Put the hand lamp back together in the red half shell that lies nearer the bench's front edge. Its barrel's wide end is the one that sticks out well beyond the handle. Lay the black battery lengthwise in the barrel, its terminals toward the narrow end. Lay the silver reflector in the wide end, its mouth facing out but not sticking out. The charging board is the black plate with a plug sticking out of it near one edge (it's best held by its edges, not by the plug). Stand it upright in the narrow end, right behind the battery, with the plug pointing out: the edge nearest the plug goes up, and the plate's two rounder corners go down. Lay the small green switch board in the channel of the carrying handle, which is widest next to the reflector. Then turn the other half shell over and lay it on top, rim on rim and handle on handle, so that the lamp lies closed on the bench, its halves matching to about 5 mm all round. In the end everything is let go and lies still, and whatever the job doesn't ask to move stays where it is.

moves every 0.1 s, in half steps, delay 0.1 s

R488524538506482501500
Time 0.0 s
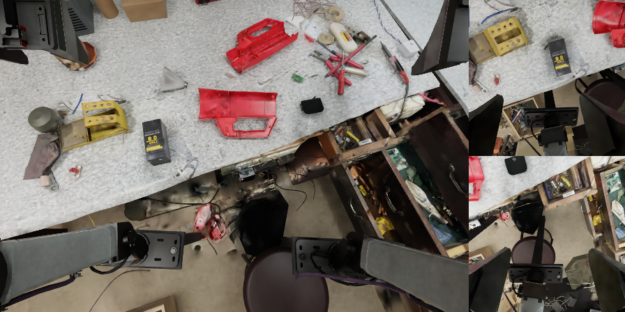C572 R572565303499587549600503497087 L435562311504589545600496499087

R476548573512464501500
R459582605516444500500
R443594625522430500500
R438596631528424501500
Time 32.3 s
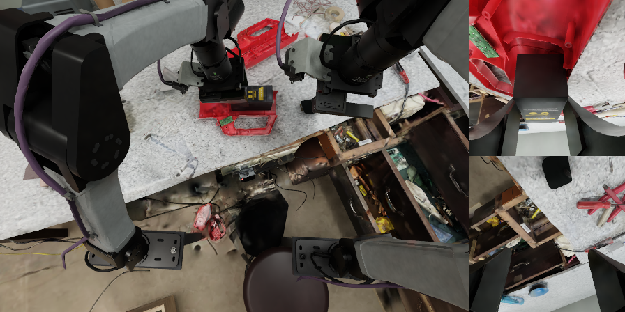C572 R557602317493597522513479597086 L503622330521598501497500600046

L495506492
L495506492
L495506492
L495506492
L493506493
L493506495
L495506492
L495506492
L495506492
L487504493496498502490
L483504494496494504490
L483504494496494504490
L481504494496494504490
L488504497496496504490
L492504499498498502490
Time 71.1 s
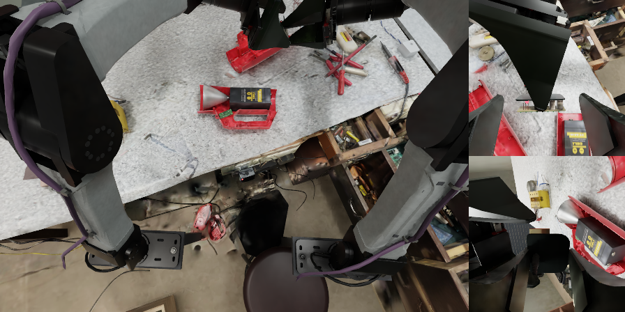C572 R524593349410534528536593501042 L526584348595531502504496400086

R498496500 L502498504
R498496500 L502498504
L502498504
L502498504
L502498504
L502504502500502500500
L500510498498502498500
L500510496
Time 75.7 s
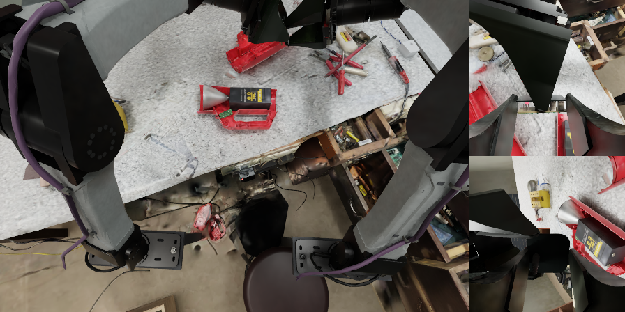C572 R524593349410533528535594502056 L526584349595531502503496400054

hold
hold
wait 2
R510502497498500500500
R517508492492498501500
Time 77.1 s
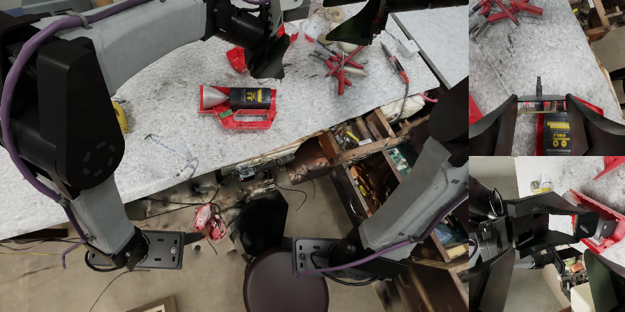C572 R545582346412533535536593502079 L527603336584555501504496400054

R586486495502522500507 L488552485509504523490
R550488495502512500500 L486530504505500511490
R516504498 L491506511506500503490
R500518504498500500500 L499490512506502497490
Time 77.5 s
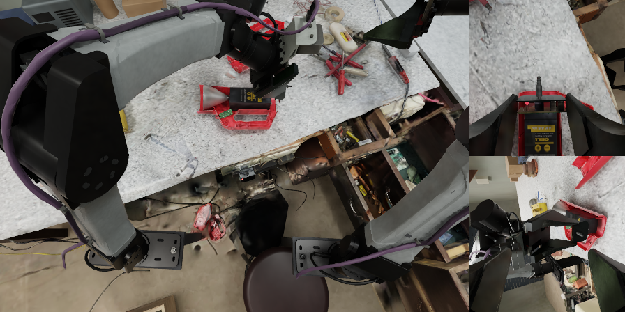C572 R560580346418533547537593499086 L529609330577563499500499400054

R498518504 L499490512506502497490
R498518504 L499490512506502497490
R498518502 L499490512506504497490
R496518502 L499490512506502497490
R496518502 L499490510506502497490
R496516502 L499490510506502497490
R496514502 L499490510506502497490
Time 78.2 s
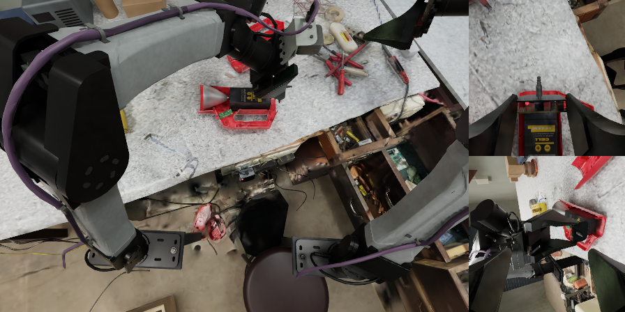C572 R560581346418533547537593499086 L529609330577564499500499400054

R496514500 L499490512506502497490
R496514500 L499490512506502497490
R496514500 L499488512506502495490
R496514500 L499490510506502495490
R496514502 L499490510506502497490
R498512502 L499490510506502497490
R498510502 L499490512506502495490
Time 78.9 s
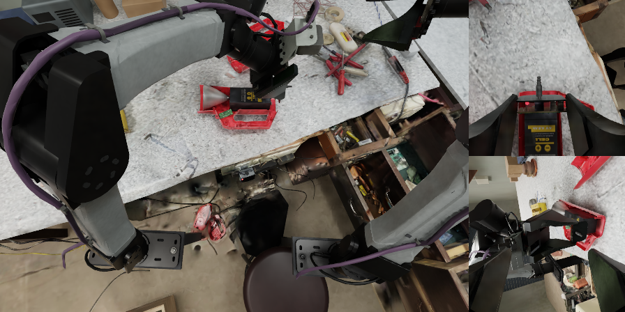C572 R560581346418533547536593498086 L529609330577564499500499400054

R498510502 L499488512506502495490
R498510502 L499488510506502495490
R498510502 L499490510506502497490
R498510502 L499490510506502497490
R498510502 L499490510506502495490
R498508500 L499490510506502495490
R498506500 L499490510506502495490
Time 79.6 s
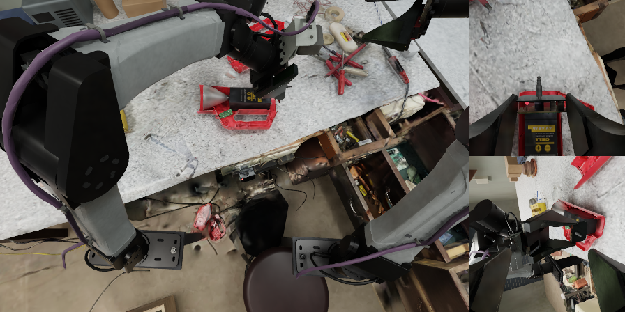C572 R560582346418533547537593499086 L529609330577564499500499400054

R500506500 L499490510506502497490
R500504500 L499490510506502495490
L499490510506502495490
L499490510
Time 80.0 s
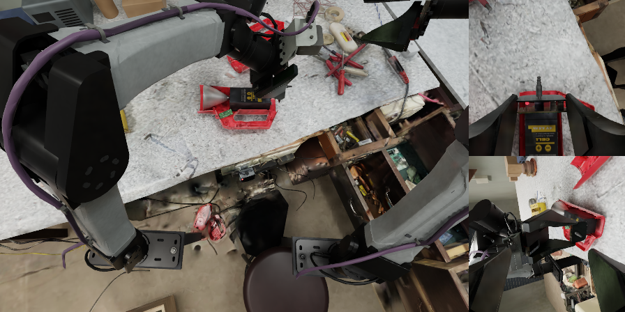C572 R560582346418533547536593498086 L529609330577564499499500400054

L499490510
L499502512504500498490
L498512516502498500490
L498528518500498502490
L500540520498498502490
L500542518498498502490
L500534516500498502490
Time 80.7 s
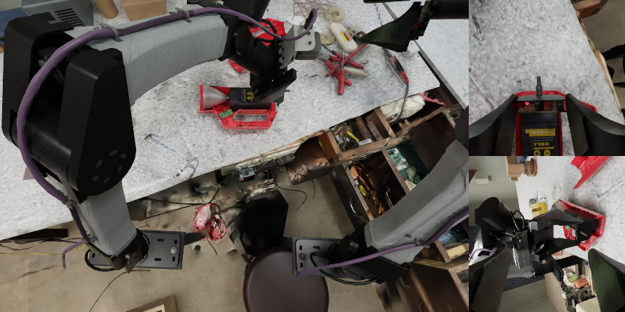C572 R560582346418533547536593498086 L529614330576565497499496400054

L500524516502498500490
L500522514502498500490
L499520512
L497516512
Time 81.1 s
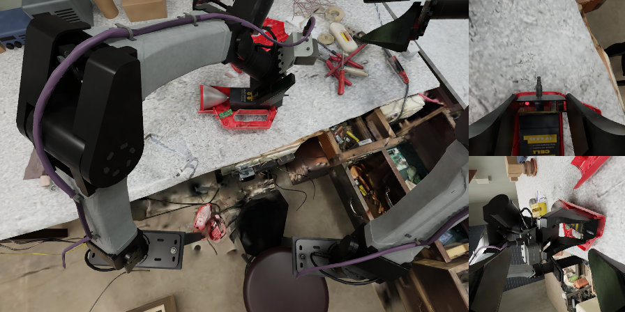C572 R560582346418533547536593498086 L529618331575566495499494400054

L497512510
L497510510500498500490
L497510508
L497510508
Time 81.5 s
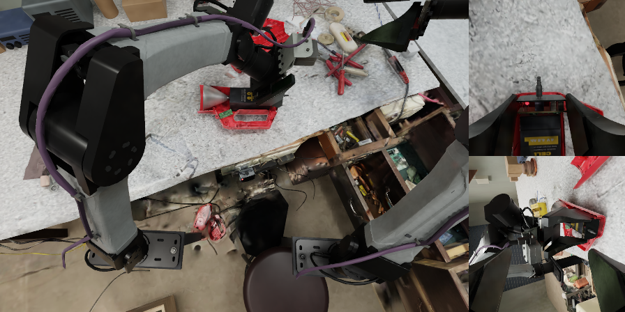C572 R560582346418533547536593498086 L529619331575566495499494400054

L497506508
L497504510
L497504508
L497504510
L497504510
L497504510
L497504510
L497504510
L497502508
L499500508
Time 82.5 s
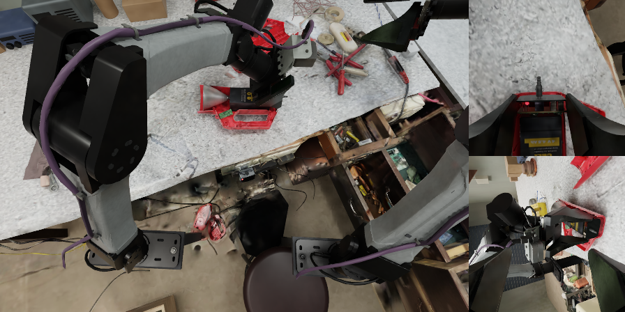C572 R560582346418533547536593498086 L529620331575566495500493400054

L501496506
L501496506
L501496506
L501496506
L501496506
L501496506
L501496506
L501496506
L502496504
L502496502
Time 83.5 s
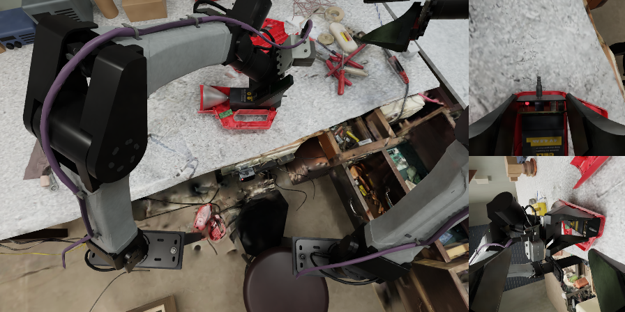C572 R560582346418533547536593498086 L528620332575566496500493400054

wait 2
L502500498
L502502496498500502490
L500508496
L499514494
L499514494
L499514494496500502490
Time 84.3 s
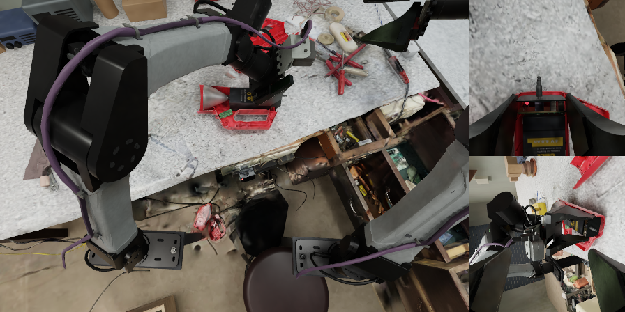C572 R560582346418533547536593498086 L528620332575566496500494400054

L500508496
L500504496498500500490
L500500498500500500526
L500498498500500500526
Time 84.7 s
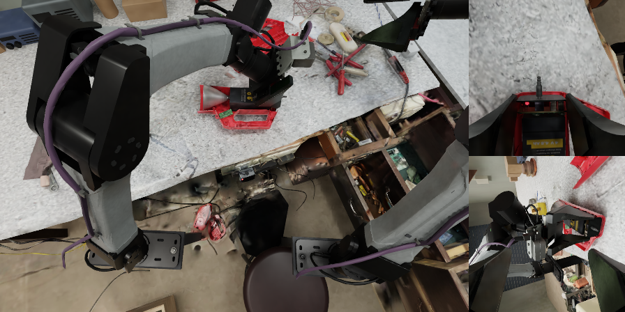C572 R560582346418533547536593498086 L528621332575566495500493400055

L500498498500500500524
hold
hold
hold
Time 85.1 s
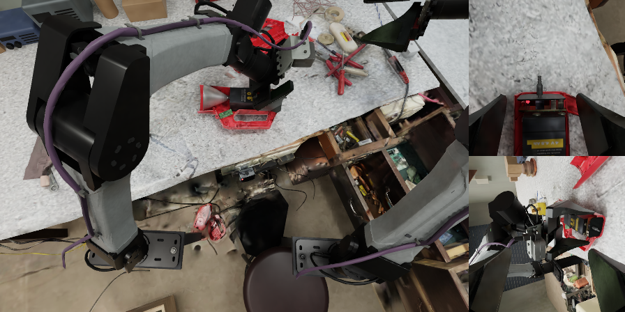C572 R560582346418533547536593498086 L528621332575566495500493400079

hold
L502474500506500497500
L502448502510500495500
L503420508515496490500
L505394513519494488500
L495360547522472481500
L485342580522454478500
L462352629515426468506
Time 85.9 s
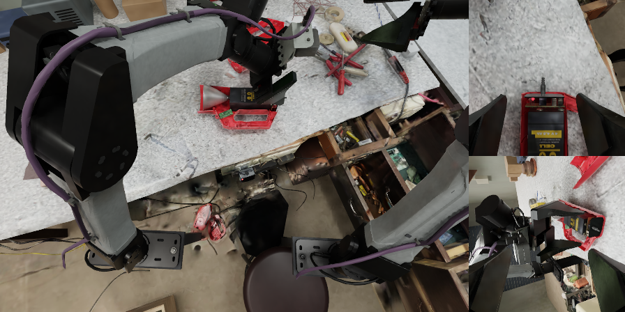C572 R560582346418533547536593498086 L528612334578563502505498400079

L443366663506408459506
L430442667493404458505
L427506659486408459500
L452548618485434471500
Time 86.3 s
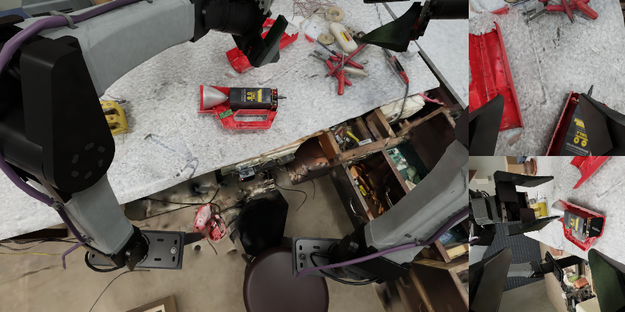C572 R560582346418533547536593498086 L519598355579550535543495410085

L477584581482456484500
L501556546491476493500
L513510531504488496500
L513482525510494495500
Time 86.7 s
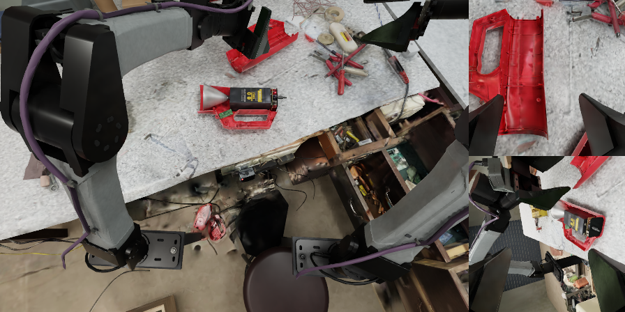C572 R560582346418533547536593498086 L514610367574549546560483422086

L514476521510496497500
L511492505504500498500
L509508489496502500500
L507512489
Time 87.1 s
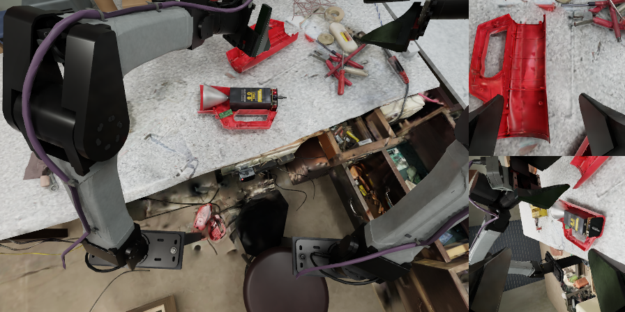C572 R560582346418533547536593498086 L514609368574547548561483422086

L509510489
L507512489
L507512489
L509512489
L509510489
L509510489
L507512489
L507512489
L509510489
L509510489
L509512489
L507512489
L513518495496502500491
L518522498496502502491
L528538501494504503474
L537548504494506503480
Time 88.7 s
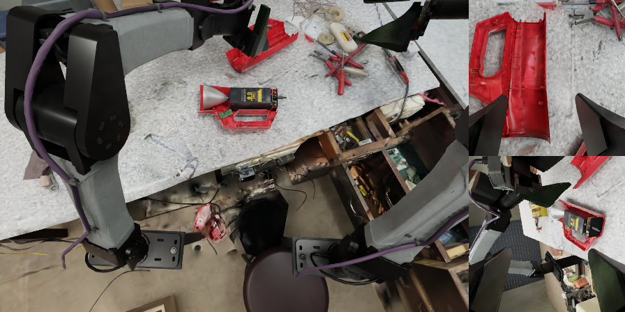C572 R560582346418533547536593498086 L514611368574548547561483422074

L545548507496506502469
L551546507496508502481
L547536509498506500480
L541528512500506500491
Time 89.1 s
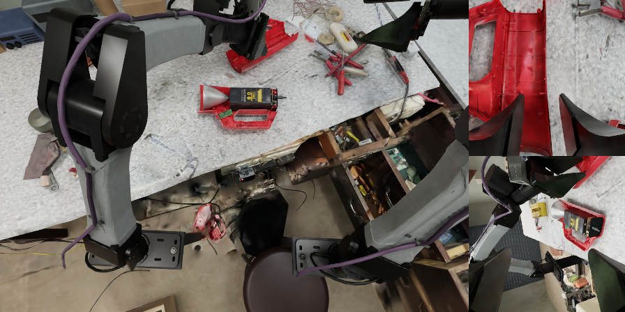C572 R560582346418533547536593498086 L518619369574551543559481422038

L533522508500504500494
L531516507
L528508503
L526504501
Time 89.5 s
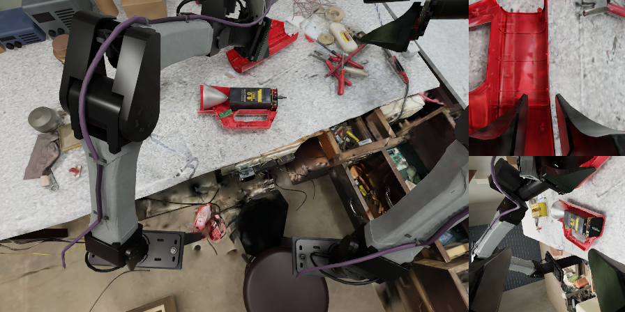C572 R560582346418533547536593498086 L521624371574552542559480421031

L524500499
L522496500
L520496500
L520496500
L520496500
L520496500
L518498500
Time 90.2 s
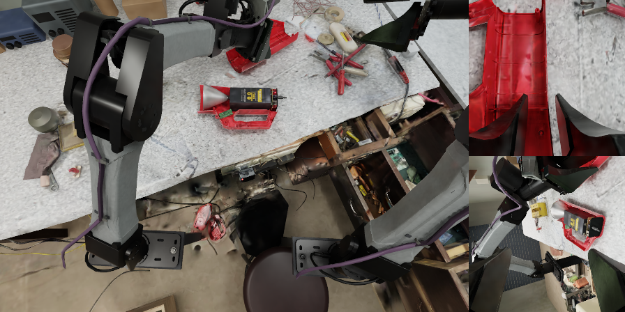C572 R560582346418533547536593498086 L522624371575552541558480421031

L512498503
L503500506
L499498508
L497498506
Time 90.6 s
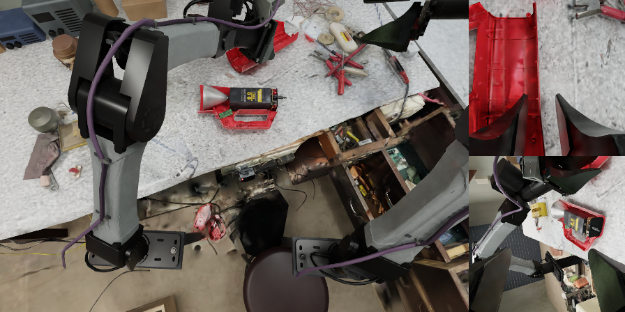C572 R560582346418533547536593498086 L524624370575552540557480420031

L497498506
L497498506
L497498506
L497498506
L499498506
L497500506
L496500504
L496500504
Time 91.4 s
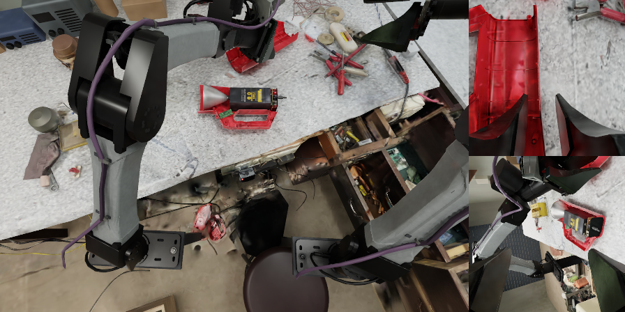C572 R560582346418533547536593498086 L524624370575551541557480420031

L496500504500500502469
L496500504500500502469
L496502504500500502484
L496504500
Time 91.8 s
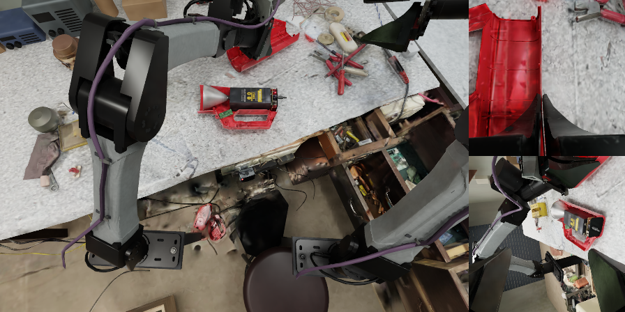C572 R560582346418533547536593498086 L524624371576551541557480420002

L494500501
L496500500
L496466502504500498498
L498430502510500495498
L485400496497494490498
L477372488486488483498
L452334467457478475498
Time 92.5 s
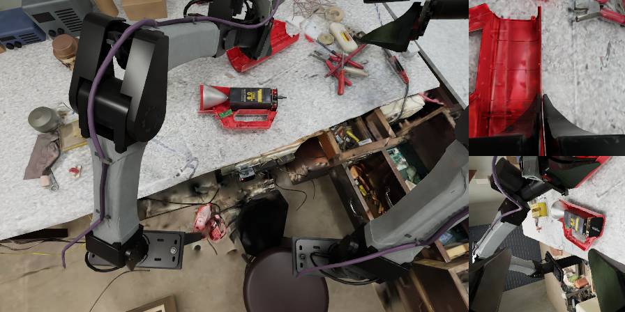C572 R560582346418533547536593498086 L524623370575552541558477421002

L431308453434468467498
R480512504520486484500 L407306444415460461498
R461522508542474465500 L396326433403454460498
R421520511565456453500 L399364420395454459498
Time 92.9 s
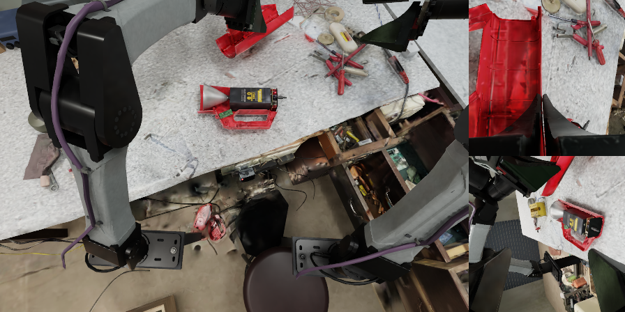C572 R559583346418534546539592501086 L515600369576551540564450442002

R396510509583444445500 L408388413391456460498
R382482511599438447500 L414404411391456458498
R380464511607438450500 L416402413393454455498
R385460513610438456500 L414402415394454453498
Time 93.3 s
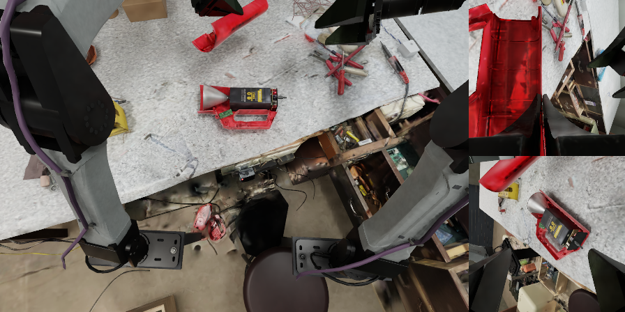C572 R540590346414540532550577541086 L499589365576555535561422490002

R385464517610440460500 L417398419398452451498
R385466519611440464500 L419414418396450449498
R381466519611440468500 L422430416394450447498
R380460521614438472500 L424444416393450445498
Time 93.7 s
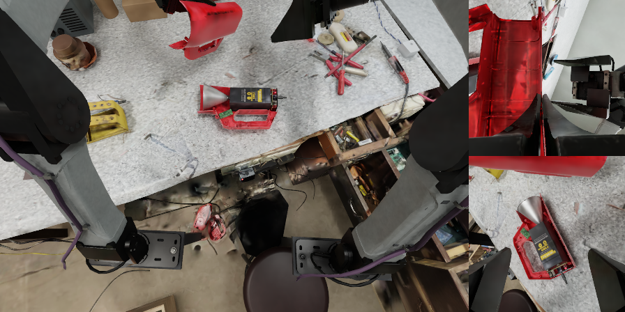C572 R518589346412542520538540584086 L484582360578554531540419543002

R378454521616438477500 L427456419391452443498
R378468521609440482500 L428462425395452441498
R376482524599444487500 L428462429399450441498
R392486522578456492500 L432470431409454443498
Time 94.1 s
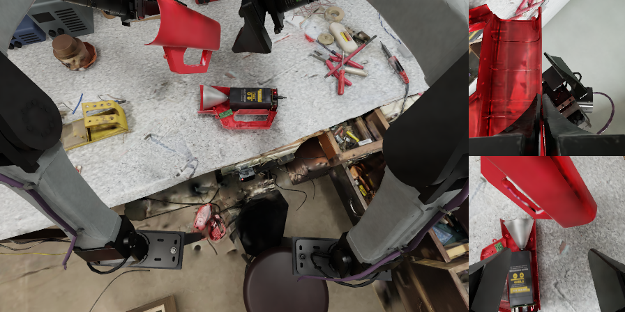C572 R496589346411544509507494600086 L470583354582550529506444582002

R406490520558466496500 L437474434420458446498
R443496526536482498500 L458472450447472457498
R469492528522492500500 L476468462473482471498
R495480513510498503500 L495460468488494479498
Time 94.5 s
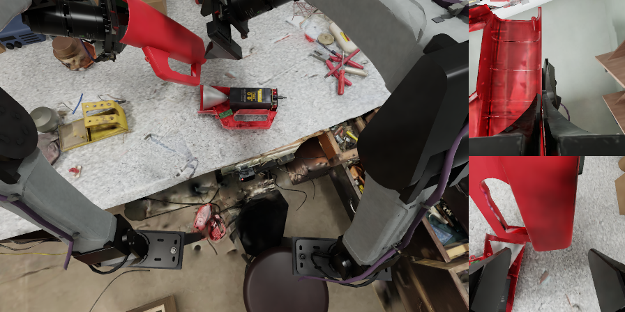C572 R482591345411545501488474596086 L459586349583545531479474594002

R506470499503500506500 L503456470494498485498
R510470499503500506500 L503468475497500490498
R506470497503500506500 L504482481495502494498
R504470496505498506500 L504482481495502494498
R504472496505498506500 L504480481495502494498
R504472496 L504480481497502494498
R504472496 L504482481497502494498
R504472498 L504482481495500494498
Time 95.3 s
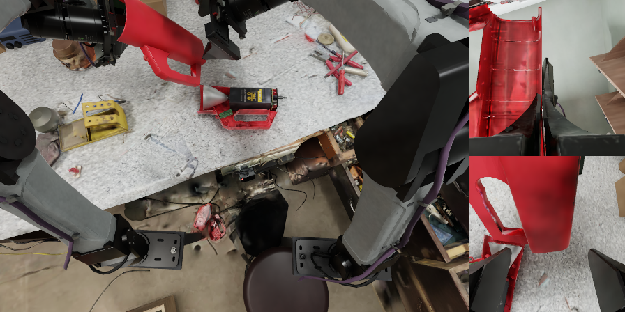C572 R481591345410544500487474596086 L459586348584544531477477595002

R504472496 L504482481495500494498
R504472498 L504482481495502494498
R506474497 L504482481495502494498
R506474499 L504482479495500494498
